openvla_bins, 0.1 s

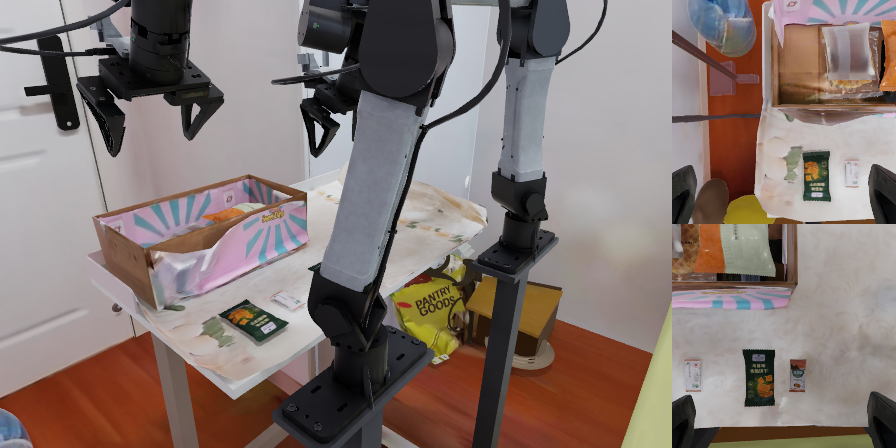R 2 -133 754, -28 74 62, 67 -31 67, 98. L -226 -108 573, -31 71 63, 67 -30 68, 98. Camera 401, -1 -92 -40

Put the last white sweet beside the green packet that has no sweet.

done
